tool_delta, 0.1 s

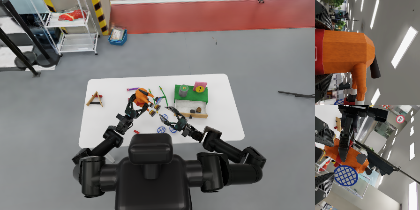R 35 1018 506, -81 -12 58, 54 -55 64, 53. L -82 1015 618, 56 -40 73, 79 0 -61, 72. Camera 1280, 0 88 47, 100 0 0

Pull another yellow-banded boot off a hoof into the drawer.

R497493499501498482499 L500500500500500500459
